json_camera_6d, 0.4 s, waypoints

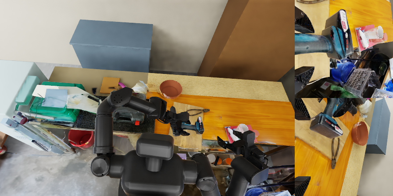R 476 223 1055, -28 -34 90, 94 -27 20, 105. L 283 213 1178, 73 44 52, -19 86 -47, 70. Camera 1239, 2 -52 -85
{"right": {"position": [0.476, 0.223, 1.055], "rotation": [-0.171, -0.901, -0.400, 0.944, -0.266, 0.195], "gripper": 0.105}, "left": {"position": [0.283, 0.213, 1.178], "rotation": [0.660, -0.246, -0.710, -0.186, 0.862, -0.471], "gripper": 0.070}}

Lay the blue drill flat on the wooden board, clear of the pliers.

{"right": {"position": [0.476, 0.223, 1.055], "rotation": [-0.171, -0.901, -0.400, 0.944, -0.266, 0.195], "gripper": 0.105}, "left": {"position": [0.286, 0.231, 1.169], "rotation": [0.637, -0.272, -0.722, -0.185, 0.854, -0.485], "gripper": 0.029}}
